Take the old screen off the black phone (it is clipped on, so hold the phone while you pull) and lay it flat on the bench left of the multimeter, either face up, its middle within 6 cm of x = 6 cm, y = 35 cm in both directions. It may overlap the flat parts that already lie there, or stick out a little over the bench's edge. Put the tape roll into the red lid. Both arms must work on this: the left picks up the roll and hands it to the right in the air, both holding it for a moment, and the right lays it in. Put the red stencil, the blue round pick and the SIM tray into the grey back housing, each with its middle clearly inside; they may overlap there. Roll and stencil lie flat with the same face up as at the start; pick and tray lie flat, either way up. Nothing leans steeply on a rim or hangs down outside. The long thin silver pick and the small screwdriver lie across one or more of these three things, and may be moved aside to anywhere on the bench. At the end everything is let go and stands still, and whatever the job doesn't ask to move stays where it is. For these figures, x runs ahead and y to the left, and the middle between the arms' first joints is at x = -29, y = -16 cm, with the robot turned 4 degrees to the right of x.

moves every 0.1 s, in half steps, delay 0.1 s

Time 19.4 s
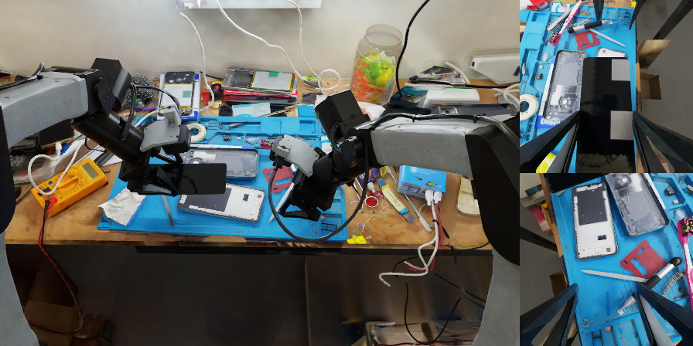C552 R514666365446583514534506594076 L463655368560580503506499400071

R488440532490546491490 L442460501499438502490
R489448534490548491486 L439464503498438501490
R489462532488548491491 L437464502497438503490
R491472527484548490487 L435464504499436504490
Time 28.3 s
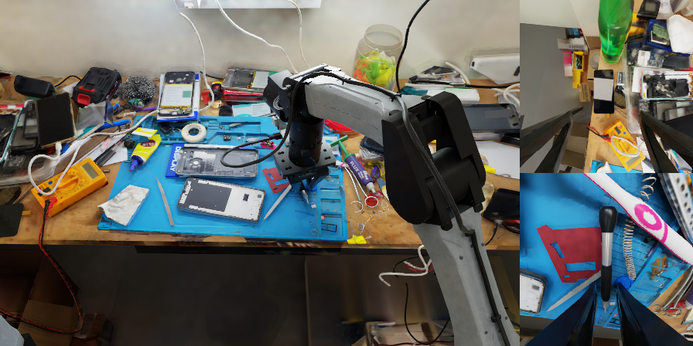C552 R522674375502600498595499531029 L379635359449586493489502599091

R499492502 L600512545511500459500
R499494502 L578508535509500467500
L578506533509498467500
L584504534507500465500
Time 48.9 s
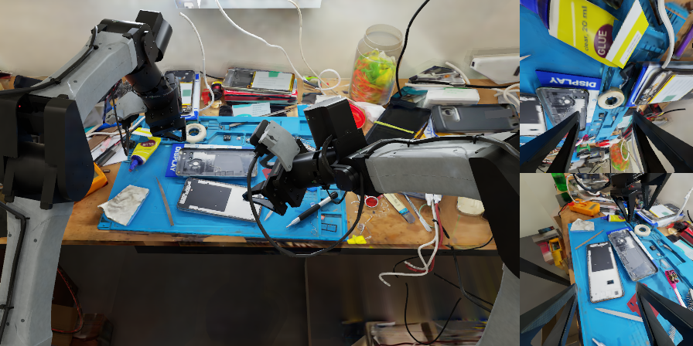C552 R498654365423558528535501594079 L459660407522595522481482596070

L514526535502516501500
L508558510493510502500
L504570499491506502500
L504566493491504502500
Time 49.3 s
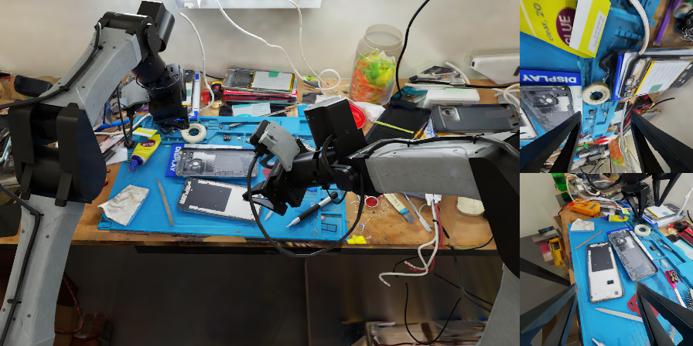C552 R498654365423558528535501594079 L461660413523594526486476596067

L502570486487502501500
L500564484487502501500
L500554484489502501500
L500552484489502501500
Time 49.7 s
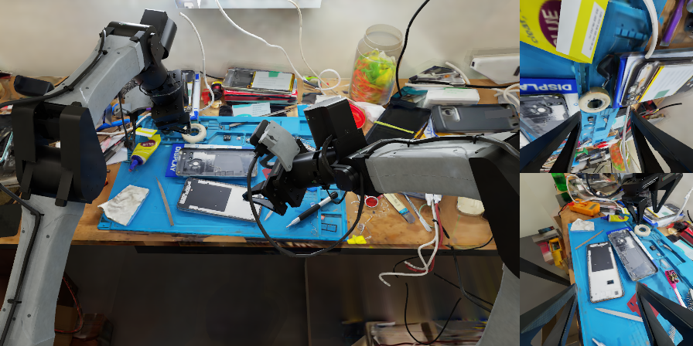C552 R498654365423558528535501594079 L461665413523594526487477596067

L500548484489500501500
L502546486492500500500
L500548485492500500500
L500542484490500499500
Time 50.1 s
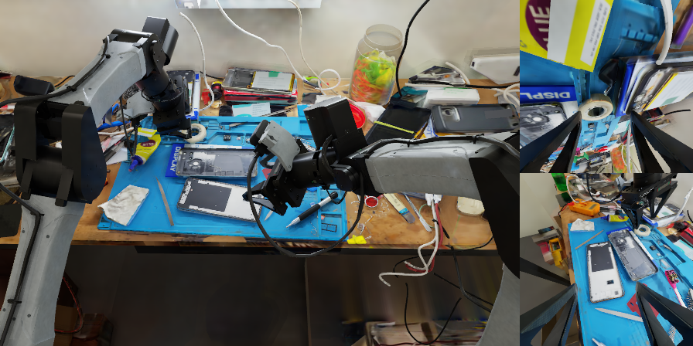C552 R498654365423558528535501594079 L461670413523594525487477597067

L499532481489500501500
L501530482489500501500
L500530484489500501500
L498530483489500501500
L498530483491500502500
L500530485492500500500
L498530483489500501500
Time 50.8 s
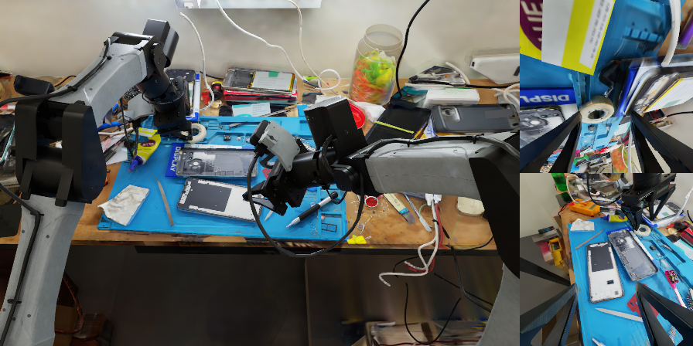C552 R498654365423558528535501594079 L461670413523594525487477596067

L498530485491500502500
L499528487492500500500
L497528487491500502500
L498500485491500502500
L498470485492500500500
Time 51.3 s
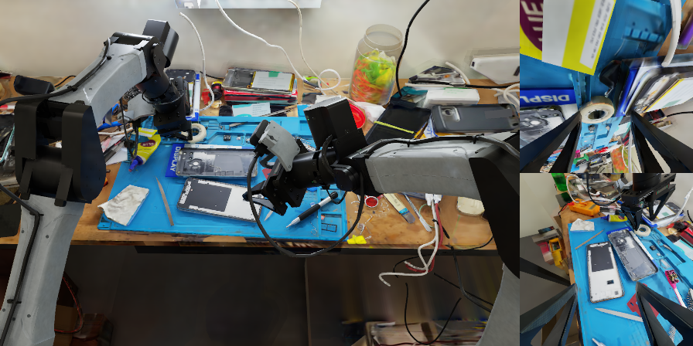C552 R498654365423558528535501594079 L461670413523594525487478597067

L494456476496500501505
L495444480506500500505
L496448482507500498500
L499436502513500497500
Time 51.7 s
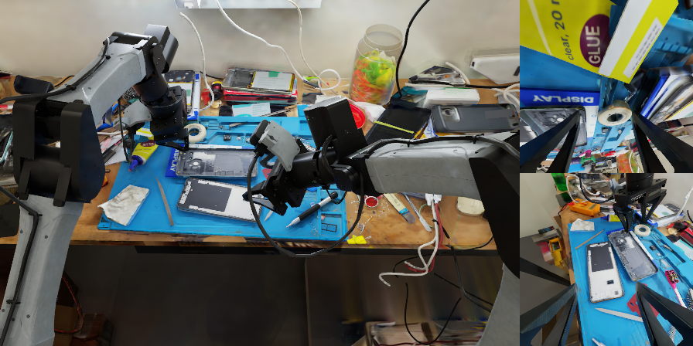C552 R498654365423558528535501594079 L459671405521597514488488599071

L502434515518500496500
L503444513515500498500
L503450513513500497500
L503448513513500497500
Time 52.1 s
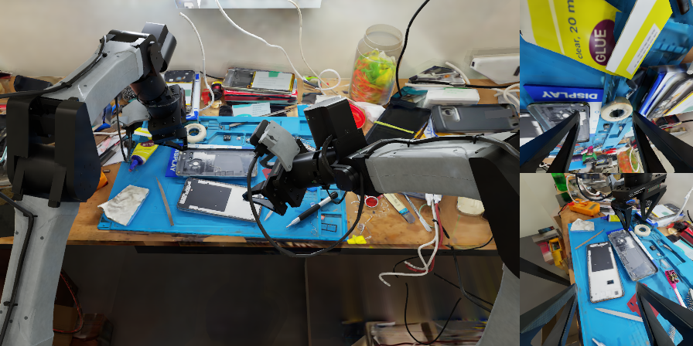C552 R498654365423558528535501594079 L459668405522596516487486598071

L503454513511500497500
L501466511509500498500
L502482509
L502492507
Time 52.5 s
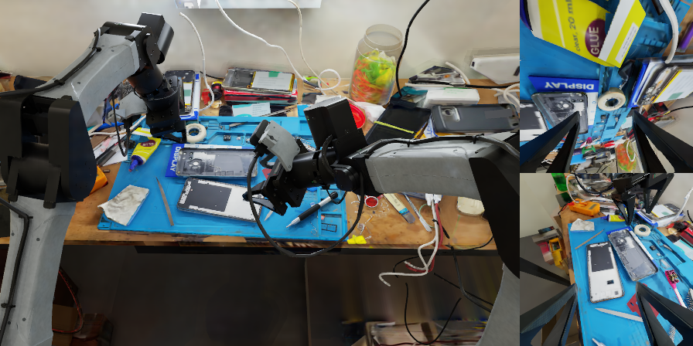C552 R498654365423558528535501594079 L460663406523595520487483598071

L501494504
L499498502
L501498502
hold
hold
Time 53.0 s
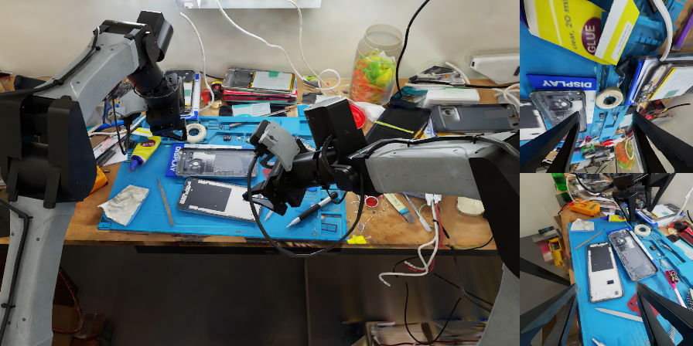C552 R498654365423558528535501594079 L460662407523595522487481597071

L499506498
L499506498
L499506496
L501506498504512509500
L501508498508524517500
L498508499512534526500
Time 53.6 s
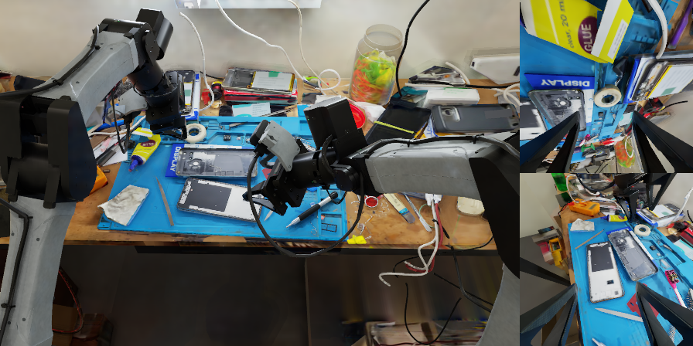C552 R498654365423558528535501594079 L460662408523595523491479597071

L501508496513540530500
L503508495514544533500
L499508496516544535500
L495506497516544535500
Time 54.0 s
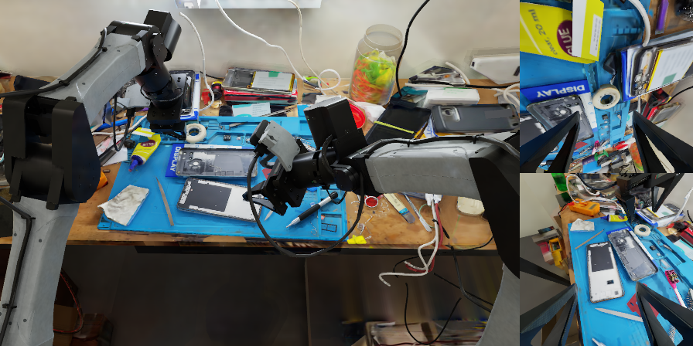C552 R498654365423558528535501594079 L461663408516595526514472595071

L493504496515544537500
L493504496515544537500
L495504495515544537500
L495504495515544537500
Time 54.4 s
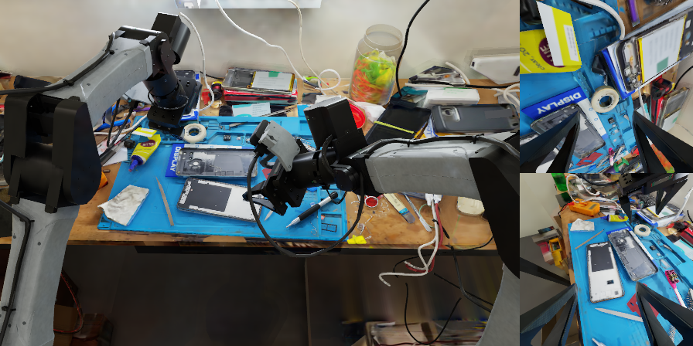C552 R498654365424558528535501594079 L461663409510595531535468588071

L493502494515544537500
L493502494515544539500
L493502494515544539500
L493504494515544539500
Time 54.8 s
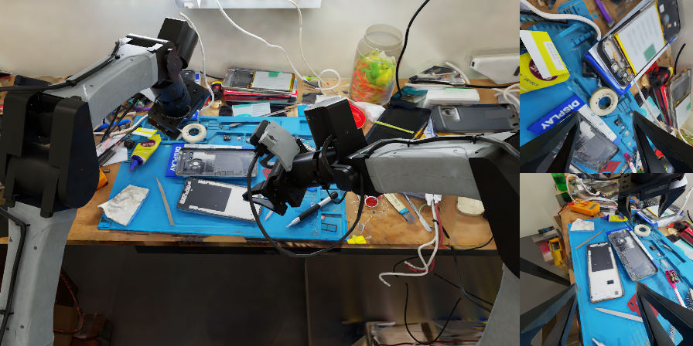C552 R498654365424558528535501594079 L462663409504592538557467575071

L493506494513542538500
L494506492513542538500
L493504494515542539500
L494504492515544539500
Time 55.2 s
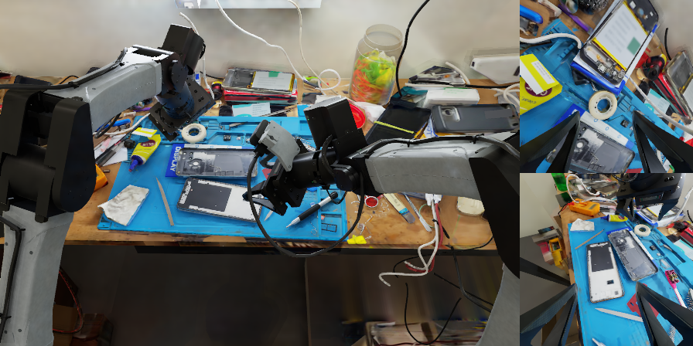C552 R498654365424558528535501594079 L463663410500589546576470558071

L494502492512544540500
L494504490512542540496
L496504493512542540500
L496506491512542540500
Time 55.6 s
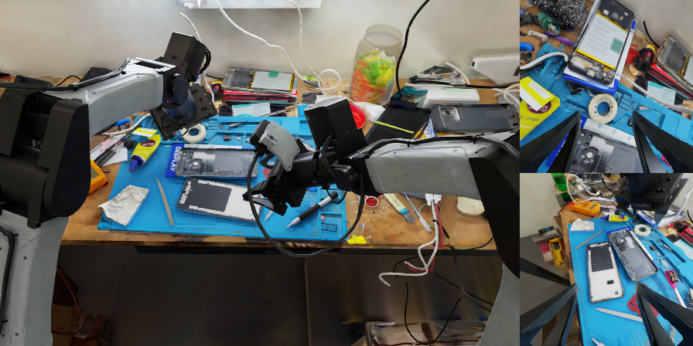C552 R498654365424558528535501594079 L463663411498584554590478537069

L494506490513542538500
L494504490513542538500
L496504491512544540500
L497504489508532531500
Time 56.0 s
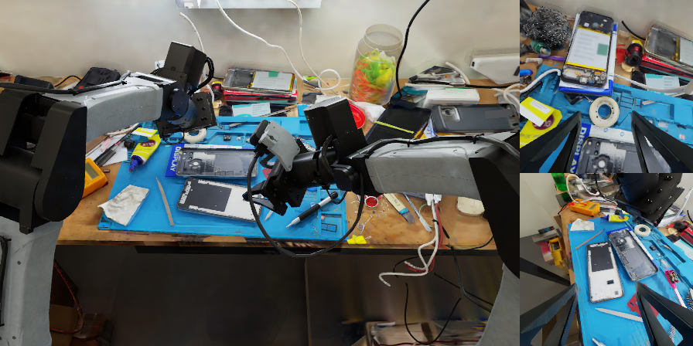C552 R498654365424558528535501594079 L463663411499579562598489515068

L497506487502518523500
L495506488500508515500
L496504491501504511500
L496504491500502508500
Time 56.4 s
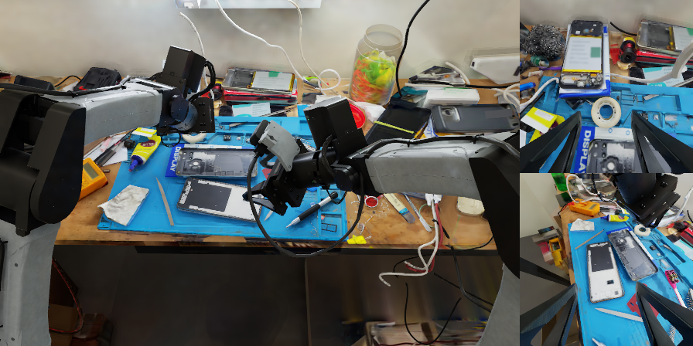C552 R498654365424558528535501594079 L463663411499577563600498504068

L496504491500500506500
L498502493
L497502495
hold
